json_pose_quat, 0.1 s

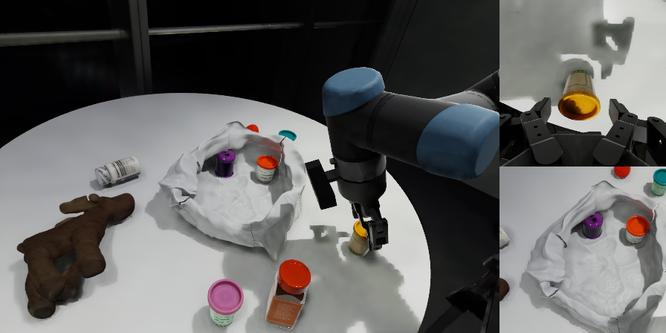R 415 -36 60, -28 -33 -90, 76 -65 1, 69. Camera 342 420 438, 52 -63 -58, -70 -70 13
{"arm": {"position": [0.415, -0.036, 0.060], "rotation": [0.095, 0.887, 0.405, -0.199], "gripper": 0.069}}

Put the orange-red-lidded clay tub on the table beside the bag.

{"arm": {"position": [0.417, -0.035, 0.063], "rotation": [0.097, 0.887, 0.405, -0.198], "gripper": 0.070}}
